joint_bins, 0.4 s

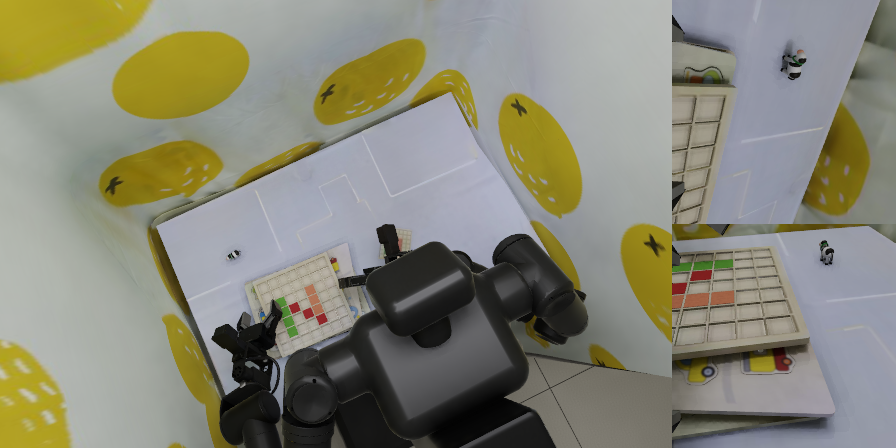R joints 27 -23 30 -132 -89 36 -43, 166 55 89, 24 69 -68, -14 -67 -73, 90. L joints 68 27 22 -131 53 15 -13, 206 300 85, 75 -35 -56, -7 -88 47, 90. Camera 67 142 1410, 19 -9 -98, -42 -91 0

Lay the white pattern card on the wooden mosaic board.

128 129 126 126 129 127 120 216 124 129 128 125 127 133 136 215
